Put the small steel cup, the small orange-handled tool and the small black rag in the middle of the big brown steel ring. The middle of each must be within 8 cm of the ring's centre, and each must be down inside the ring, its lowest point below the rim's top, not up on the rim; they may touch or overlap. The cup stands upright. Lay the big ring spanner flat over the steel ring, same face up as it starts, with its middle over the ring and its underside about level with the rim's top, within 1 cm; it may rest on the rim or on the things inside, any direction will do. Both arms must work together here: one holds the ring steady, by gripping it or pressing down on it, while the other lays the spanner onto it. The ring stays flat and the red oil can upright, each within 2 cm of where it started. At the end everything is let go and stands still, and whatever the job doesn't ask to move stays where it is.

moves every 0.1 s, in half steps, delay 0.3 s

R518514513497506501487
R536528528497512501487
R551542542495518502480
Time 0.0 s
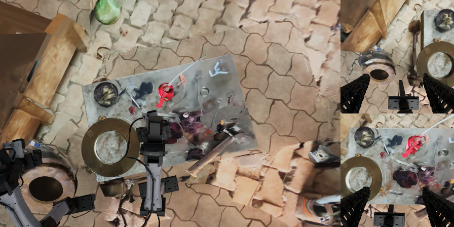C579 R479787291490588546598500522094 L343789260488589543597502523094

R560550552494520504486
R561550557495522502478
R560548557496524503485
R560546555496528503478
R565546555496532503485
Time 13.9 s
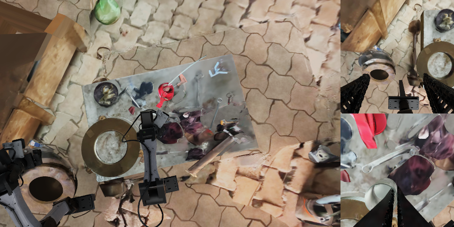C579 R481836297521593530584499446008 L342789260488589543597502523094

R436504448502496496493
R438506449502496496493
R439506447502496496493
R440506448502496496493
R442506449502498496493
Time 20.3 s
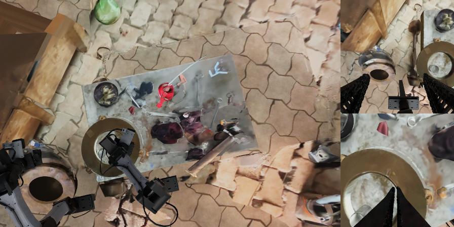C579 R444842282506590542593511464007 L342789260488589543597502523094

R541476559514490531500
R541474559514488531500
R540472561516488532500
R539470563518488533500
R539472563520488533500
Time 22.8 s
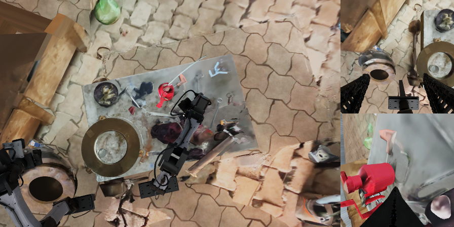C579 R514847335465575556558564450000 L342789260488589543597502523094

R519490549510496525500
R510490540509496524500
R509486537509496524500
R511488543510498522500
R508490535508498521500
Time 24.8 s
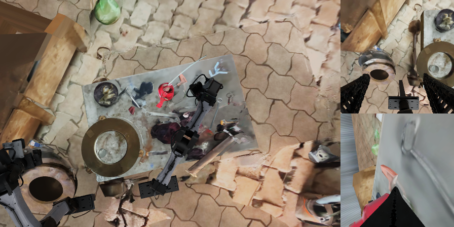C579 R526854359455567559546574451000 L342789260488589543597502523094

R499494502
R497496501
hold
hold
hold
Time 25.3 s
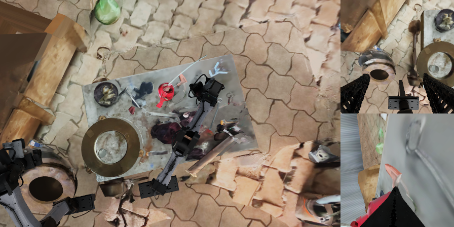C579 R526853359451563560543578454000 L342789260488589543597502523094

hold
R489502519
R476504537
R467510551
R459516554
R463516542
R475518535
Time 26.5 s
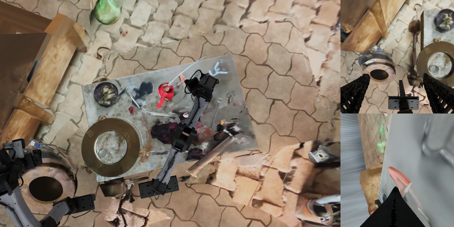C579 R519856367448562559541579454000 L342789260488589543597502523094

R497526516502502490500
R499532513500502491500
R496536509499502493500
R495534506497502492500
R495530506497502492500
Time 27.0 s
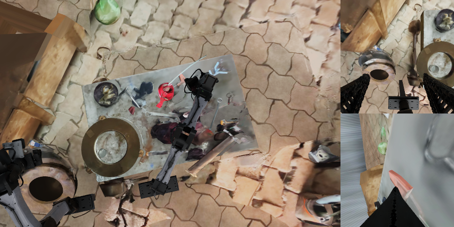C579 R519856369449561561541579455000 L342789260488589543597502523094

R497524507497502492500
R495524506497502492500
R495524506497500492500
R496522505498500495500
R498516504
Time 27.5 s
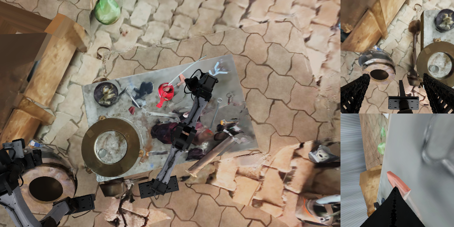C579 R519858369450561561541579455000 L342789260488589543597502523094

R502512501
R501510498
R501510498
R502510496
R502510496
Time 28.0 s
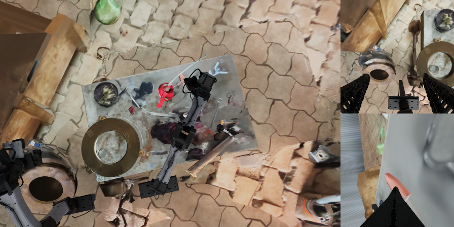C579 R518859370450562561543578455000 L342789260488589543597502523094

R501510498
R499508497
R501508498
R499508497
R499508497
R501508498
R501508498
R501508498
R502508496
R500508496
R503510493
R510514489
R517514482
R525514474
R529514467496500498500
R538514461
R548514454493504497500
R557514445489508495500
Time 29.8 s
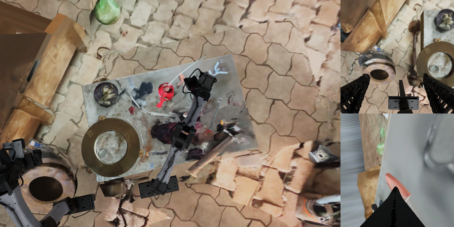C579 R518860370450561561543579457000 L342789260488589543597502523094

R566514440487510494500
R571514434484512492500
R573514435482514492500
R572516432480514491500
R565500437485512495500
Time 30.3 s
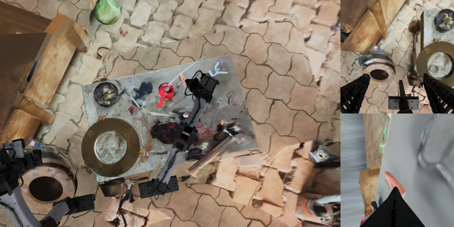C579 R522859368448558563543581461000 L342789260488589543597502523094

R558494441486510493500
R558494437484510492500
R563494432484510492500
R564494429482512492500
R563494428481512493500
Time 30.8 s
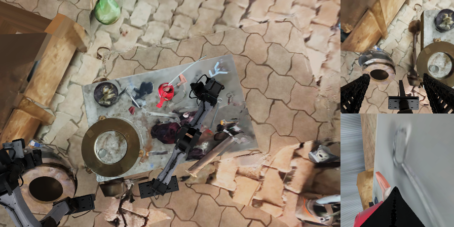C579 R528862363451560563543579457000 L342789260488589543597502523094

R560494429481512493500
R557494430481510493500
R557494430481510493500
R558494428481510493500
R548474434483510494500
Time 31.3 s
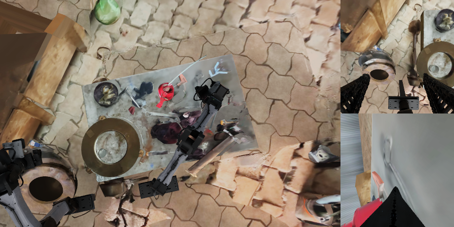C579 R536862358455562563543578455000 L342789260488589543597502523094

R540454443483510494500
R532444451479506479500
R523432460478502463500
R521426465477498450519
R517422473477494441519
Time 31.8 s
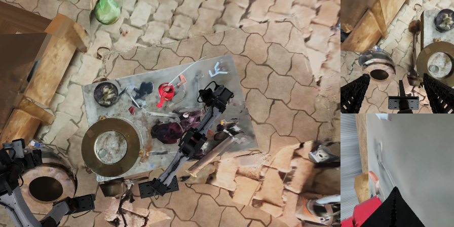C579 R541862353457566561543575450000 L342789260488589543597502523094

R509420480478490439540
R508422482478490439529
R511424476476490438540
R513426473477490441529
R514426471475490440526
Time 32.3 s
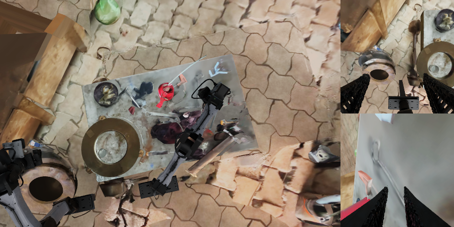C579 R541859352476584550564552443045 L342789260488589543597502523094

R511424472476490442513
R509420476478490448506
R508412482484492455500
R504404495490490460500
R505408503498492471500
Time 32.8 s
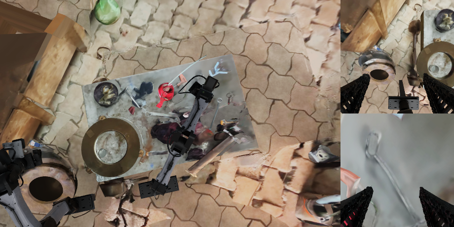C579 R539860350500594534579520443084 L342789260488589543597502523094

R505420503505494480500
R508434497507496490500
R508436497509498495500
R505436498508498497500
R503438499510498498500
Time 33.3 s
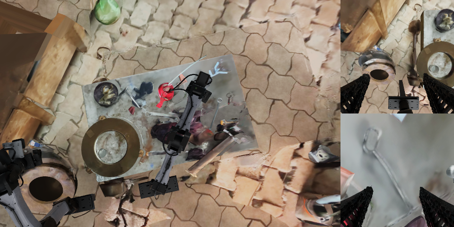C579 R539856349517596524584498446084 L342789260488589543597502523094

R502438501510498498500
R502438505512498497500
R501440507512498497500
R501450507510500498500
R500470504507500499500
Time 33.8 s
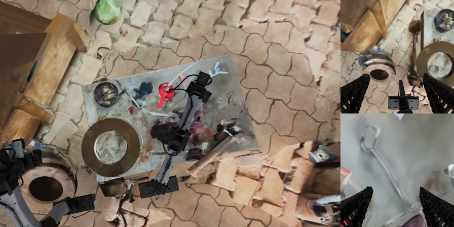C579 R539855348517596523584498446084 L342789260488589543597502523094

R499494502
R499506502
R498508499
R498508499
R500506500
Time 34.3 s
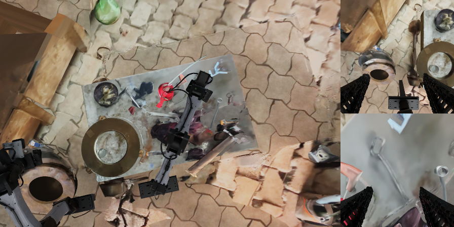C579 R539847349519594527585498447084 L342789260488589543597502523094

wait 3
R495508511509486504500
R491516520517472506500
R488514530528460506507
R494498546539454503507
R497482558549452499506
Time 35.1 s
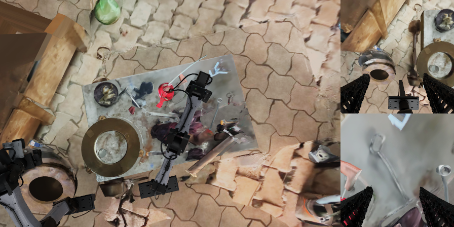C579 R538850347516595526586499449084 L342789260488589543597502523094

R496474565554450497500
R494472565555448495500
R494472565556448493500
R492472565557450491500
R491470562560452490500
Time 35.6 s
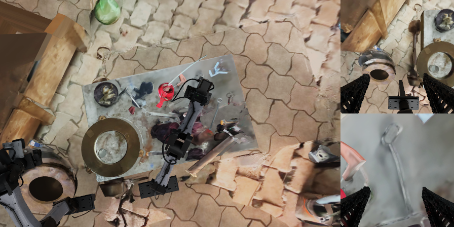C579 R535857348502591541595510472093 L342789260488589543597502523094

R490464564561452487500
R489460566564454486500
R486458577558460485500
R481464584552468487500
R478474585538476489500
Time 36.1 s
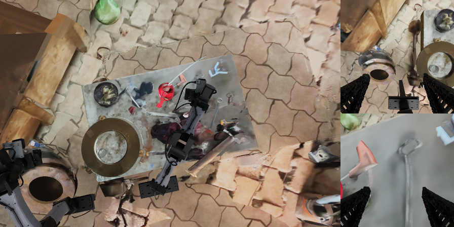C579 R533860355488577563599513503093 L342789260488589543597502523094

R474494579525484494500
R472514575517488497500
R469534571512490499500
R475546554506492501500
R483548541505494503500
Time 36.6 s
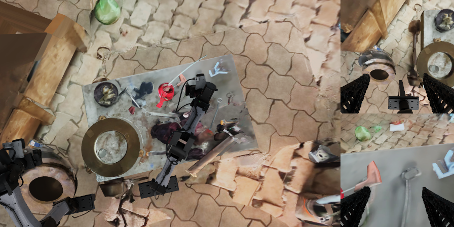C579 R533853364485565575599505514093 L342789260488589543597502523094

R488546530505496503500
R492542527506496501500
R493540525506498501500
R491538524506496501500
R492534521506496501500
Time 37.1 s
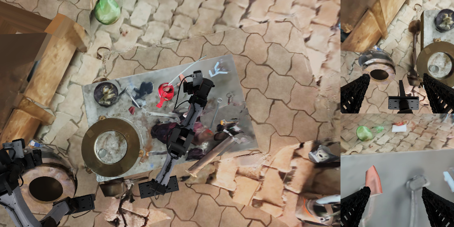C579 R530857369483564575598505518093 L342789260488589543597502523094

R494534517506496501500
R500534509506498501500
R505534503505498503500
R509538495
R510534493
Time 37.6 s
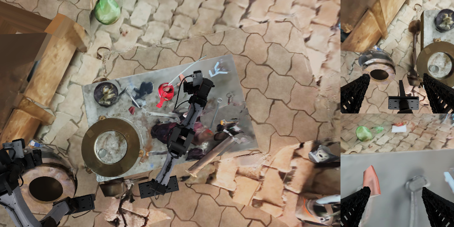C579 R530857370484563576598504518093 L342789260488589543597502523094

R516528494504496502500
R512522499506496501500
R508522497504494500500
R504522495504494502500
R506518496505494503500
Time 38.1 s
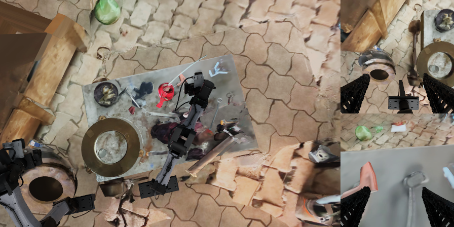C579 R532859368484563576599505517093 L342789260488589543597502523094

R507518494505494503500
R505516498506494501500
R501514503506494501500
R497512505506496501500
R497512507506496501500
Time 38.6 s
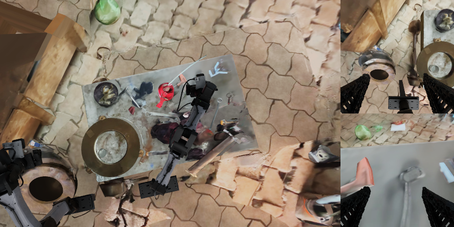C579 R534861366484564575598505517093 L342789260488589543597502523094

R497512507504496500500
R497510505504496500500
R497512505504496500500
R497512505
R499514502
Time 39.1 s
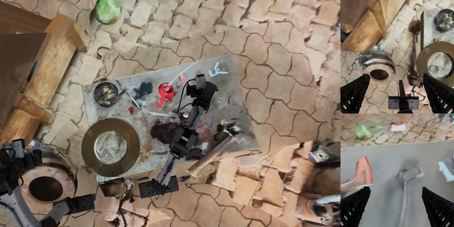C579 R534860366483563576598505518093 L342789260488589543597502523094

R498518499
R499520497
R499520497
R499514497
R499508497
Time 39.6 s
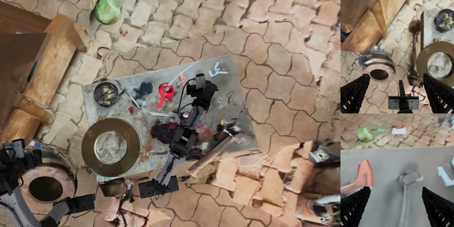C579 R534860367482561578598504519093 L342789260488589543597502523094

R499508497
R500508496
R499508497
R499508497
R499508497
R499506497
R499506497
R499506497
R499506497
R498482490493508514460
R498458481488516530460
R490450478483522541460
R480442477481526551460
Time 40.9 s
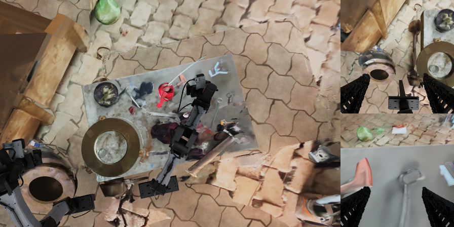C579 R534861367482561577598504519074 L342789260488589543597502523094

R469442477477528553460
R459440479476528555476
R457438484479530554494
R456438486480530552500
R453440491480530552500
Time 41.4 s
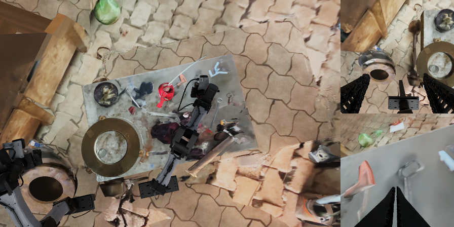C579 R534861364479563575597526505003 L342789260488589543597502523094

R448440493480530552500
R442442497479528550500
R437444502479528550500
R434448509479528550500
R436450514477528549500
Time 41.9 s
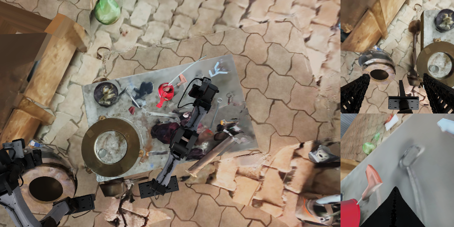C579 R531862361474566570583552481000 L342789260488589543597502523094

R443452518481522540500
R452456522486518529500
R463460527496512518500
R469466528499506511500
R473470529502504505500
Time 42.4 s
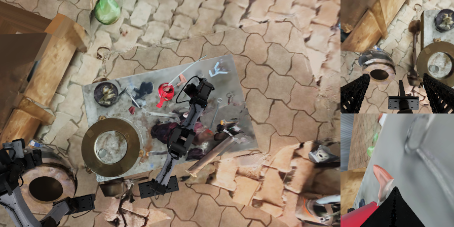C579 R522861361467569565562567460000 L342789260488589543597502523094

R476468528
R478466527
R479464530507500499500
R480466533508500497500
R481466531508500497500
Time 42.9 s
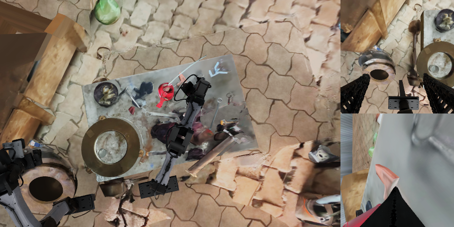C579 R517862363465569564555570455000 L342789260488589543597502523094

R485466528506500496500
R490466526506500496500
R493466523507502494500
R493466519506502496500
R493466519506502496500
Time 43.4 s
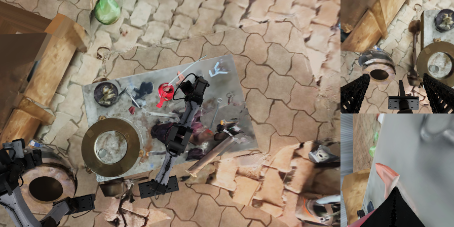C579 R515862365464569563555570455000 L342789260488589543597502523094

R494466517507500494500
R498468514507500494500
R504472511506502496500
R508476506505502498500
R508476506505502498500
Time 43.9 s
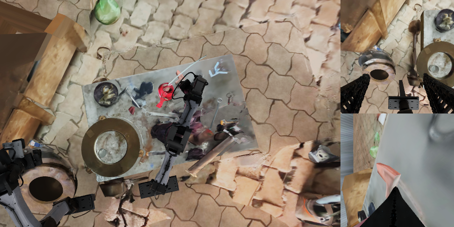C579 R513861366464568564555570456000 L342789260488589543597502523094

R506476505505500498500
R506476505505500498500
R506478505
R505482503
R504484502
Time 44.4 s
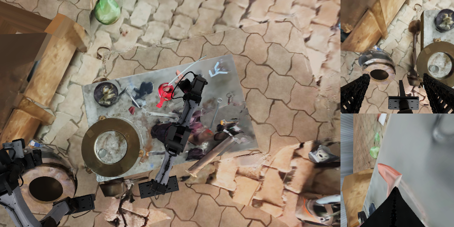C579 R513861367465568564555570455000 L342789260488589543597502523094

R502484501
R501486503
R500492500
hold
hold
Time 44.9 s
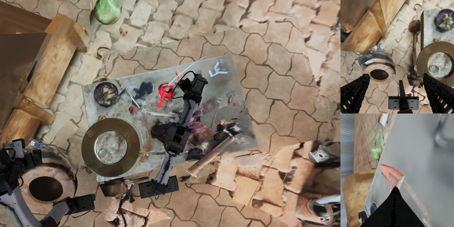C579 R514858368465568565556571456000 L342789260488589543597502523094

R498504499
R498504499
R498504499
R498504499
R498504499
R498504499
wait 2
R497496501501502498500
R496490503504504497500
R485490513506504496500
R477492520507506494500
R461498531507508494500
R450508536505508494500
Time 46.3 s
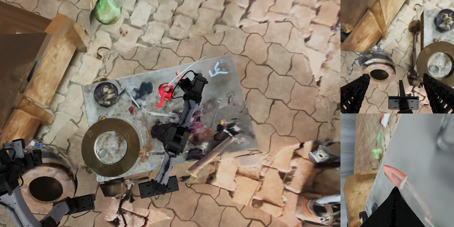C579 R514857368466567566556571457000 L342789260488589543597502523094

R453512535504508495500
R462518535502506496500
R475528530499508497500
R482536529499508497500
R485548526498508499500
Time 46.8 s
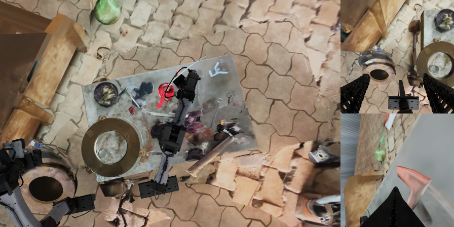C579 R504855374468564570557572460000 L342789260488589543597502523094

R485562522496506500500
R491572515494504499500
R493576510492504498500
R497572505492504498500
R500566504494504499500
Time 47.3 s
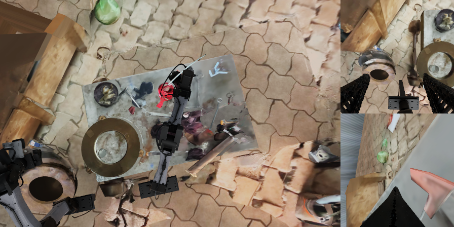C579 R501853378469562572557572461000 L342789260488589543597502523094

R505562503494504499500
R510564498494504499500
R518564491491504500500
R525566485491504500500
R530566479491502500500
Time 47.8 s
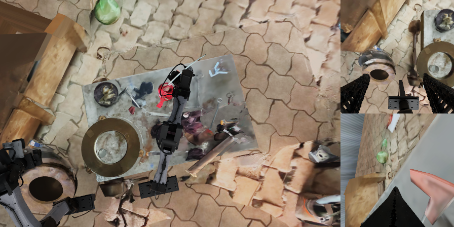C579 R501854379470562572557572462000 L342789260488589543597502523094

R539566474491502500500
R543566469491502500500
R536562470493500501500
R523554473493498501500
R511546481496496500500
